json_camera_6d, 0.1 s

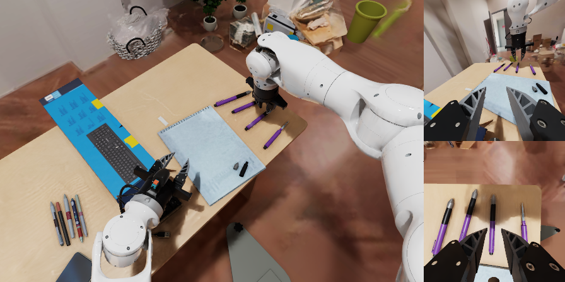R 167 -103 892, 12 41 90, 69 62 -38, 30. L -86 47 714, 36 -62 70, 89 44 -6, 36. Camera 763, 0 -53 -85
{"right": {"position": [0.167, -0.103, 0.892], "rotation": [0.713, -0.670, 0.206, 0.690, 0.619, -0.375], "gripper": 0.030}, "left": {"position": [-0.086, 0.047, 0.714], "rotation": [0.270, -0.648, -0.712, 0.895, 0.442, -0.063], "gripper": 0.036}}

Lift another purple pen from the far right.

{"right": {"position": [0.165, -0.104, 0.894], "rotation": [0.719, -0.664, 0.205, 0.684, 0.623, -0.378], "gripper": 0.030}, "left": {"position": [-0.086, 0.047, 0.714], "rotation": [0.270, -0.649, -0.712, 0.895, 0.441, -0.063], "gripper": 0.036}}
